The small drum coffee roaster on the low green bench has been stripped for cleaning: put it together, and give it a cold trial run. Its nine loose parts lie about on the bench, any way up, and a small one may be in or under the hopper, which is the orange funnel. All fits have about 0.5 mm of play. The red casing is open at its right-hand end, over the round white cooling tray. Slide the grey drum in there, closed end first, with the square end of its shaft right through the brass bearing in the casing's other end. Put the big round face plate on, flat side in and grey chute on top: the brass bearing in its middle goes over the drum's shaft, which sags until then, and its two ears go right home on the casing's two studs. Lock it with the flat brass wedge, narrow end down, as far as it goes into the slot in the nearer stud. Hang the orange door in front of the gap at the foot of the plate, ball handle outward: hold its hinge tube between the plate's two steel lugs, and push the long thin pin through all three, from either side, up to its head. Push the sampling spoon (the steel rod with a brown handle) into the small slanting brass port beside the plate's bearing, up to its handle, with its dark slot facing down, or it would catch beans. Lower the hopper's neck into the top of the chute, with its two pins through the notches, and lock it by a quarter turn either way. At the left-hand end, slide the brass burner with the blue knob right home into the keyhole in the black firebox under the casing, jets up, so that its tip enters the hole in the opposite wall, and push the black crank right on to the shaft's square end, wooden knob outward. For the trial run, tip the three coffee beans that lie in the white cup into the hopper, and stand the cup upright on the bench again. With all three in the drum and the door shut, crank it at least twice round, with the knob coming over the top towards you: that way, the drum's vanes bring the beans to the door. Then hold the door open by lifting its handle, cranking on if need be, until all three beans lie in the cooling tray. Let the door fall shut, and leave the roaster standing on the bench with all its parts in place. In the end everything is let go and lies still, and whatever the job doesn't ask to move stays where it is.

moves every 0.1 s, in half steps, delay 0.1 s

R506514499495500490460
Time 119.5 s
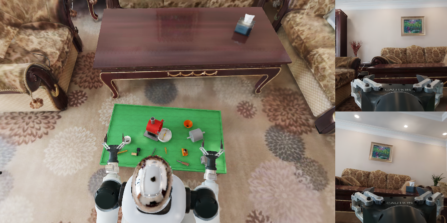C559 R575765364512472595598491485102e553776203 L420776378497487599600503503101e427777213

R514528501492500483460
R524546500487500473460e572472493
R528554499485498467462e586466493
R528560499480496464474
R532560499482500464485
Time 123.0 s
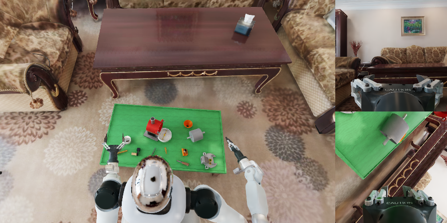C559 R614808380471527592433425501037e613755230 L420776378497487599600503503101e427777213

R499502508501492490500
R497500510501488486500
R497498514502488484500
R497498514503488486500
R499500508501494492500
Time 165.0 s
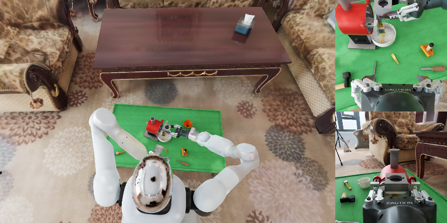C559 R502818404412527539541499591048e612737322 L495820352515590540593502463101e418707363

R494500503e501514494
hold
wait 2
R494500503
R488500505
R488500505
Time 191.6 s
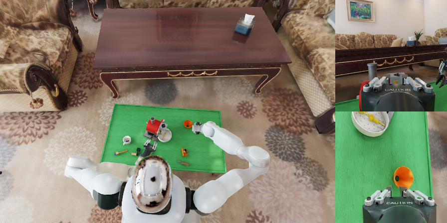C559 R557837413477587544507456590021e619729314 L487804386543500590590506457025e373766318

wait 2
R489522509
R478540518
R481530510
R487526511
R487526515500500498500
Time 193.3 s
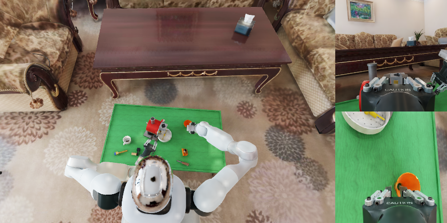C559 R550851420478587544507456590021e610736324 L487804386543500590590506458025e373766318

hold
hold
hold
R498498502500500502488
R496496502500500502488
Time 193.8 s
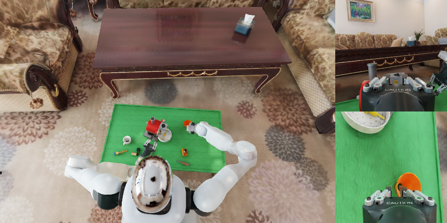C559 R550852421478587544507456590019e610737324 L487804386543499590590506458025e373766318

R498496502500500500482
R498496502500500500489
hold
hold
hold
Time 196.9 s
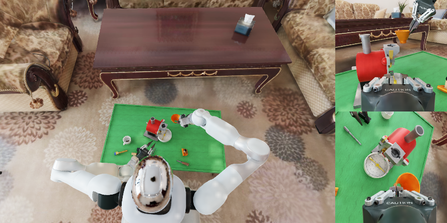C559 R523803408462587532473456586004e614717321 L482821377555528578581504441025e363754310

R460460482500484502497
R448448479500478502497
R467462489502486500497
R462470486502484500497
R453474477500480500497
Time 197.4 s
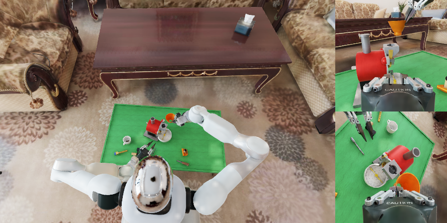C559 R514794404458587527462456581004e612715324 L482821377556528578581504441025e363754310

R446468479502478502497
R471480489502488502497
R481508492500492500497
R483526492500494500497
R483532492500494500497e493524511
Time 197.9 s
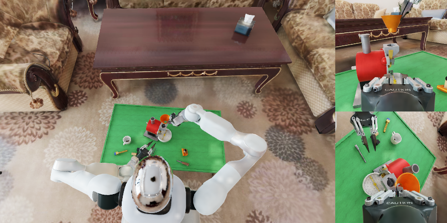C559 R505790400454586522452455575004e610714327 L482821377556528578581504441025e363754310

R489528491498494500497e495522509
R491514495
R498512502
R502514504
R500518502
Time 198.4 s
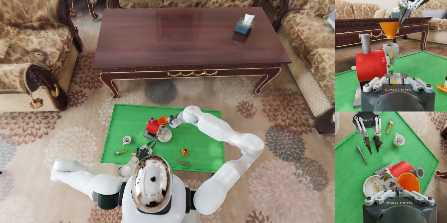C559 R503795399453586520450455574004e608717328 L482821377556528578581504441025e363754310

R502520500
R502520500
R502518500
R502512500
R502508500
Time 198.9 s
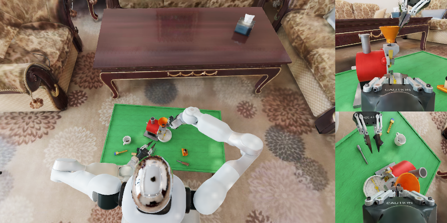C559 R502798399453586520450455574004e608718329 L482821377556528578581504441025e363754310

R502504502
R502504502
R504504502
R502504500
hold
hold
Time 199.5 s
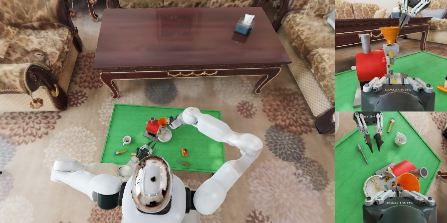C559 R503799399453586520450456574004e608718329 L482821377556528578581504441025e363754310

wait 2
R502500502500492500497
R504500504500484500497
R507502507500478498497
R507502507500474498497
R507500509502472500497
R509500511502472500497
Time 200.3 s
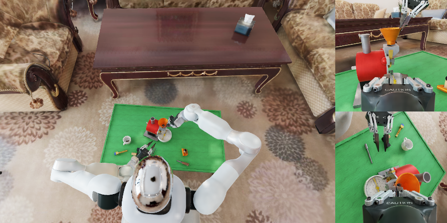C559 R503799399451586511437456564004e606718331 L482821377556528578581504441025e363754310

R509502509500474500497
R507502509500476500497
R507502507500482500497
R505500506500486500497
R502500504500492500497
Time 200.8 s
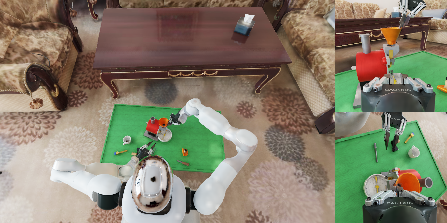C559 R505799401449586501425455549004e603719334 L482821377556528578581504441025e363754310

Re496512504
Re498510502
R496498500
R498500502
R498502502
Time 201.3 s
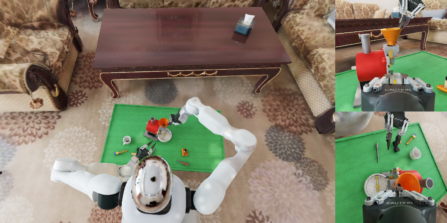C559 R506800401449586499424455547004e603720334 L482821377556528578581504441025e363754310

R500506500
R500510498
R500510496
R500508496
R502506496
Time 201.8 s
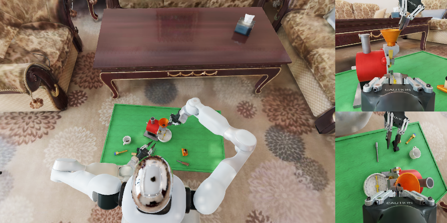C559 R505801401449586500424455547004e603721334 L482821377556528578581504441025e363754310

R502506496
R502506496
R502506496
R504504496
R502504498
hold
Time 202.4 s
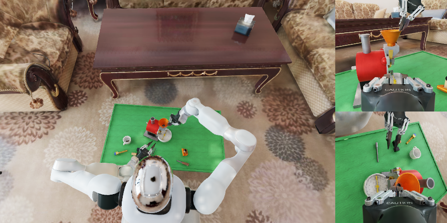C559 R505801401449586500424455547004e603721334 L482821377556528578581504441025e363754310

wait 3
R500508500
R500514500
R500512500
R500510500
R500510502
R500506502
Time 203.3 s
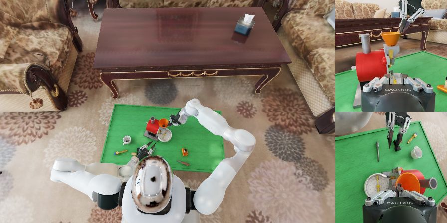C559 R505804401449586500424455547004e603722334 L482821377556528578581504441025e363754310

hold
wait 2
R498500498500510500497
R498500498500520500497
R497500494500528500497
R497500494500532500497
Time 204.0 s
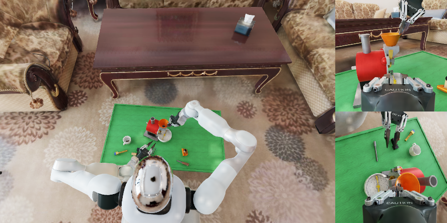C559 R505804401449586504428455554004e604722333 L482821377556528578581504441025e363754310

R495500492500534500497
R495500492500534500497
R493500493500534500497
R493500493500532500497
R493500493500532502497e509520489
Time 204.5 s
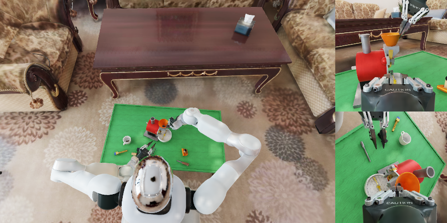C559 R503804399453586519447456573004e608722329 L482821377556528578581504441025e363754310

R491500495500534502497e507522491
R491500495500534500497
R491500495500532500497
R491500495500532500497
R490500497500534502497
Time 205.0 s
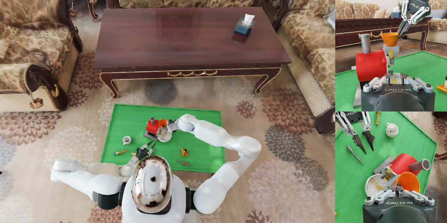C559 R501804399461586532471455585004e608724329 L482821377556528578581504441025e363754310

R490500497500534502497
R490500497500532500497
R496500498502530496497
R500500500503532494496e411340539
R498500500504530496497e413386531
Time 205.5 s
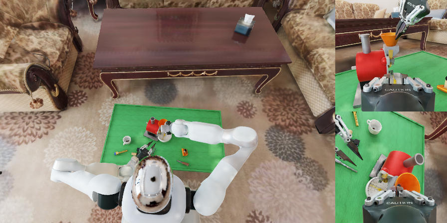C559 R498804398471586542500456590004e598705336 L482821377556528578581504441025e363754310

R496500500502530496497
R496500500500530498497
R494500501500532498497e434462521
R494500501500532498497e434466521
R494500503500530498497
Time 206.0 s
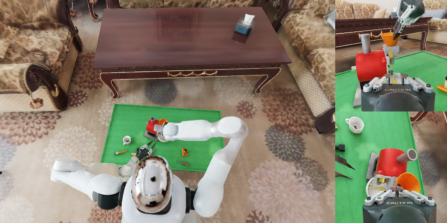C559 R497804399485586549526455586004e580688342 L482821377556528578581504441025e363754310

R494500503500530498497
R492500503500530498497e437482516
R494500503500524498497e435466509
R496500502500518500497
R498500500500508500497
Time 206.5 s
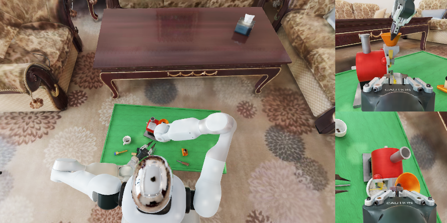C559 R495804399498586551545455577004e567684346 L482821377556528578581504441025e363754310

Re486490499
Re490490497
hold
hold
hold
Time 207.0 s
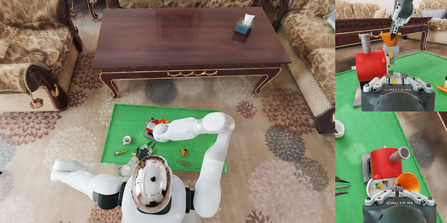C559 R495804400499586551547455576004e564682346 L482821377556528578581504441025e363754310

R500500500500502500517
R500500500500502500517
R500500500500500500515
R498496502502500500505e487484495
R499480492e488468485
R500462480
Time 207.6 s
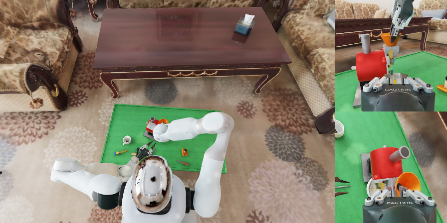C559 R495804399500586551547455576019e563681345 L482821377556528578581504441025e363754310

R499452474
R497450472
R498456476e493450469
R498464482e487450469
R501480492
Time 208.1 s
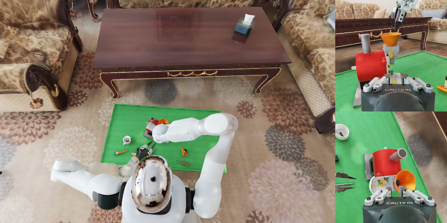C559 R495794393500586551547455576019e563672340 L482821377556528578581504441025e363754310

R502494496
hold
hold
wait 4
R508506495498490498500 L478490498
R517510490494482497500 L455478496
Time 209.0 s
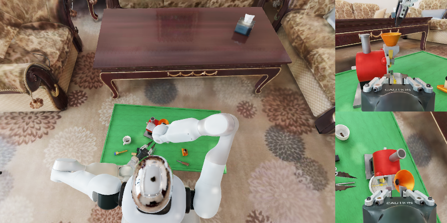C559 R495792392499586552546455576019e563668337 L482821377556528578581504441025e362752309

R529514485493478495500 L439470494
R529516485493474493500e506472475 L439466490
R526516483493478493500e487460471 L445470491
R529508491495478492500 L445470493
R529512487493476493500 L441468492
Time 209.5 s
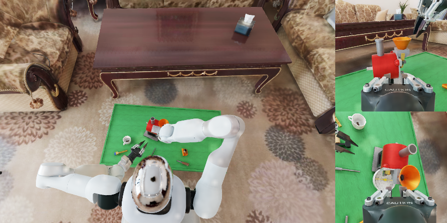C559 R500796389493589546526458587019e566665333 L467814376556528578581504441025e355738300

R529514487493478493500e498478480 L439468492
R523514488495478494500e486476481 L441468492
R523514488495474492500 L439468492
R521518486493476493500 L437468494
R515520488493474493500 L439466496
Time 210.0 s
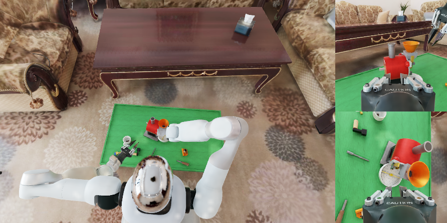C559 R506800385489592538504462592019e566661330 L452807373556528578581504441025e351722287

R511524489493470493500 L437464494
R509518493495480494500 L453474497
R503524492493478493500 L466480499
R495534486491468491500e504526524 L472480499
R493542487491464491500e511538531 L478488500e503476492
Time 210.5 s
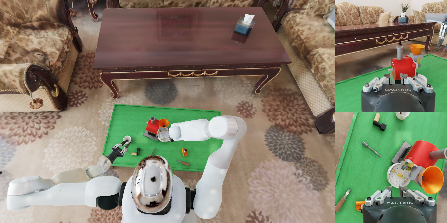C559 R508806381487595529478469592019e564662331 L440800372556528578581504441025e352710277

R484544485491464493500 L492494503e502490502
R477544486491464493500
R477548486491464491500e492550541
R469552489491464489500e499564546
R455554488489466493500
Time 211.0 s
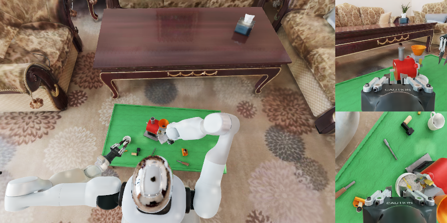C559 R504817377488598517446480582019e562671339 L438799372556528578581504441025e352707276

R445552491491466493500
R449552493491468493500e470568543
R459538496493478495500e501568534
R455538496494480497500
R449542497496476496500
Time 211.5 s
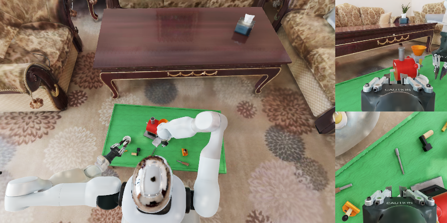C559 R494829373492600506425490566019e556686349 L438799372556528578581504441025e352707276

R451542495496476496500e479566526
R464534498496480496500e498570524 Le499504488
R464530498496486498500 Le501506488
R468524499496488498500
R474520499498490498500e501550512
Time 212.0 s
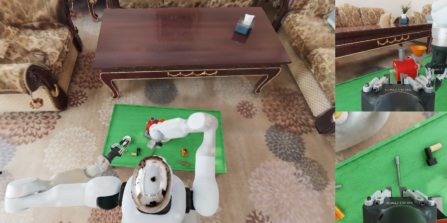C559 R485838372496600500414496551019e550698354 L438799372556528578581504441025e352708275

R480516502498492498500e513554511
R484510498
R486506501500496500500
R488508503500494500500e515540505
R486510499498494500500e521554506
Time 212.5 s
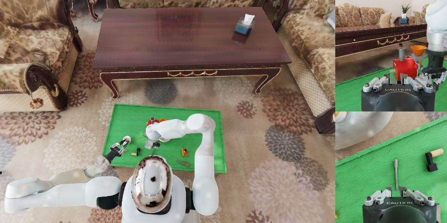C559 R481841371498600499411499545019e550706356 L438799372555528578581504441025e352708275

R484512498496498500500
R482508500498496500500
R490506501e508528501
R496502502e514524501 Le499504490
Le499504490
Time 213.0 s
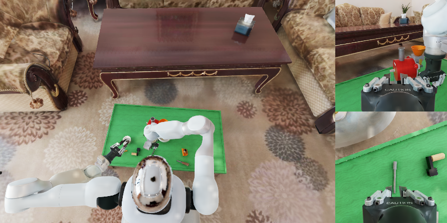C559 R479844371499600497409500541019e551714357 L438799372556528578581504441025e352708274

R496498504
R498500504
R498500504
hold
hold
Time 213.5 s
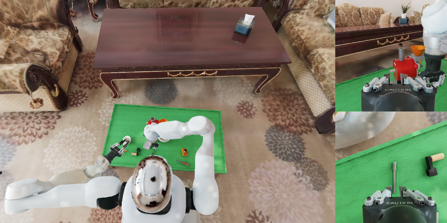C559 R479844371498600497409500542019e552716357 L438799372556528578581504441025e352708273

hold
hold
R497522494
R495544488
R498536484e512556499
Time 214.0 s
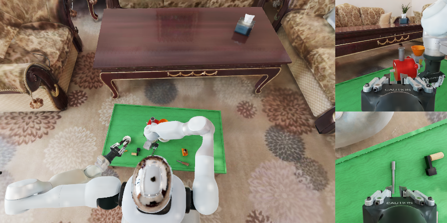C559 R478846371498600497409499542019e552718357 L438799372556528578581504441025e352709273

R499532488e520564496
R491532489
R493534487
R497528494e510546495
R502524496e515550492
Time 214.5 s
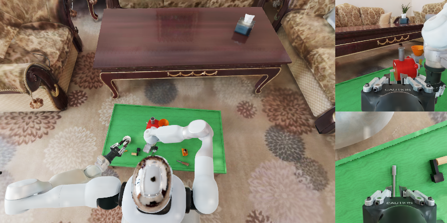C559 R477854369498600497409500542019e553729357 L438799372556528578581504441025e352709273

R497520492
R498510498
R498510500
R498514498e511538491
R500516496e513546489
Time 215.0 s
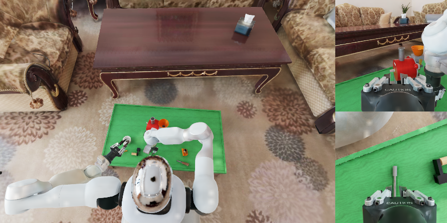C559 R478858369498600497409500542019e555736356 L438799372556528578581504441025e352709273

R497516492
R496508498
hold
hold
hold
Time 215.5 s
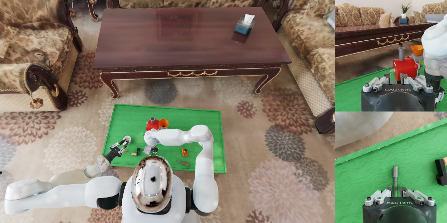C559 R478860368498600497409500542019e557741354 L438799372556528578581504441025e352709273

hold
hold
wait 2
R502502498502500500490
R502506498502500500490
R504506496502500498482
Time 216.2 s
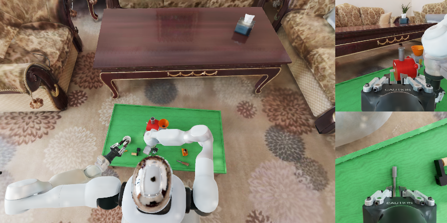C559 R477861368498600498409499542015e556741354 L438799372556528578581504441025e352709273

R504504500502500498488e506514495
R502500500500500500494e506512495
R502502498498502500495
R502502498500500500495
hold
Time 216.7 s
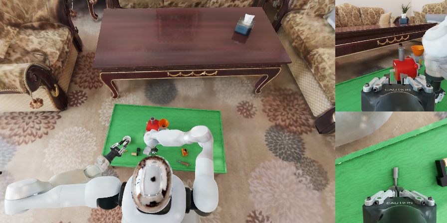C559 R477861368498600498409499542006e557743354 L438799372556528578581504441025e352709273

hold
hold
hold
R502476500 L502502498490502499500
R502450500 L502504496480504498500
R509428505498502502495 L504496500474504497500
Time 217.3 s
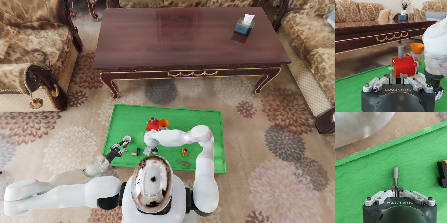C559 R478859367499600498409500542006e558742354 L438800371557532576580500440025e352708272

R517422506496506502495e546482493 L506496497469504495500
R513450507e535500492 L506490501484502498500
R518462502492506503495 L508492501488502499500
R542460498484510504495 L516500496480502498500
R557450510484516504495 L518494498478502496500
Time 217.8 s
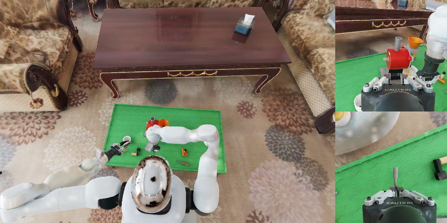C559 R484846366498600491411503546006e566738353 L439801370559547566579485440025e354704267

R533464511492510503495 L512492501488502497500
R531466505490508503495 L518494500488502499500
R542456500484510504495 L528500497480502498500
R558448512484514502495e545458487 L540494498480504496500
R535464513490510501495e524456496 L528494499488504497500
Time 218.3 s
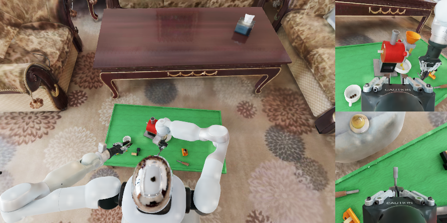C559 R496837366495597478416508554006e578734349 L444801368561556556577473442025e353706268

R539466512492510501495 L534496499486504497500
R549460505486512501495 L546500495480502496500
R561450510484514502495 L554494497480502496500
R535464513490510503495e519456492 L536494498488502499500
R535466511490510503495e516450494 L546494497486504499500
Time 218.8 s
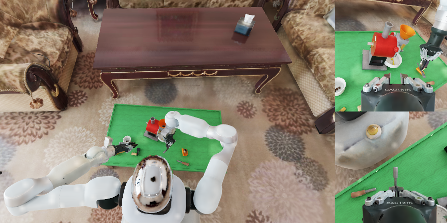C559 R507828366491594467422514560006e586727346 L454802367564563544575462446025e352712274

R549460507488510501495 L564500494478504498500
R556458513488514501495 L576494494480504496500
R541466510490510501495 L572496495481504496500
R525472510492506501495e502458498 L574498493481504496500
R519476508494506501495e496450500 L574498495482502498500
